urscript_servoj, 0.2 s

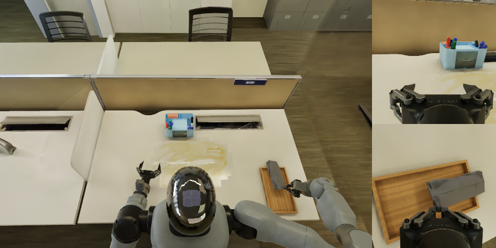R joints -12 -28 -59 106 14 9 -39, 244 -577 85, 35 10 -93, 92 -25 31, 11. L joints 110 -73 -33 -128 -17 15 -2, 413 214 93, 94 -15 -31, -15 -99 3, 102. Camera -177 20 1351, 57 -1 -82, -1 -100 1
servoj([-0.2120, -0.4893, -1.0224, 1.8445, 0.2493, 0.1621, -0.6736]) # right
rq_move(227) # right
servoj([1.9208, -1.2718, -0.5809, -2.2388, -0.2893, 0.2549, -0.0368]) # left
rq_move(0) # left

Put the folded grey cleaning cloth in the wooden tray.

servoj([-0.2463, -0.5452, -1.0880, 1.8669, 0.2243, 0.2149, -0.5873]) # right
rq_move(255) # right
